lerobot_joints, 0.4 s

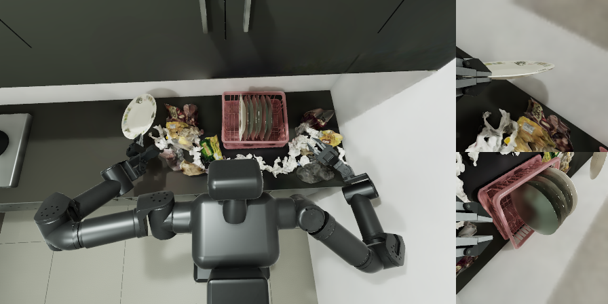R joints 67 -50 -41 -118 -24 -17 26, 334 -393 210, 80 49 -34, 59 -66 46, 22. L joints -42 107 -85 -135 34 16 40, 388 437 207, 93 10 -35, -25 -52 -82, 3. Camera -28 18 1238, 30 -1 -95, -3 -100 0
{"right_j1.pos": 67.0, "right_j2.pos": -49.6, "right_j3.pos": -41.4, "right_j4.pos": -118.5, "right_j5.pos": -24.4, "right_j6.pos": -16.5, "right_j7.pos": 25.6, "right_grip.pos": 20, "left_j1.pos": -41.6, "left_j2.pos": 106.9, "left_j3.pos": -84.9, "left_j4.pos": -135.3, "left_j5.pos": 33.6, "left_j6.pos": 16.3, "left_j7.pos": 39.7, "left_grip.pos": 2}

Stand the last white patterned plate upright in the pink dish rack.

{"right_j1.pos": 67.0, "right_j2.pos": -49.6, "right_j3.pos": -41.4, "right_j4.pos": -118.5, "right_j5.pos": -24.4, "right_j6.pos": -16.5, "right_j7.pos": 25.6, "right_grip.pos": 20, "left_j1.pos": -48.9, "left_j2.pos": 105.6, "left_j3.pos": -76.7, "left_j4.pos": -142.0, "left_j5.pos": 52.2, "left_j6.pos": 12.2, "left_j7.pos": 25.7, "left_grip.pos": 0}
